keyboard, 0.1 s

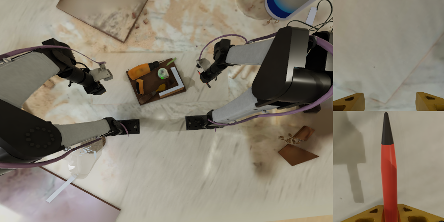R 262 603 231, 0 100 1, 81 -1 59, 9. L -329 523 152, 1 100 0, 57 0 -82, 42. Camera 674, 4 100 4, 100 -4 0

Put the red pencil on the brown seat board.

R> a27 r4 s2 e3 x9 L> x1
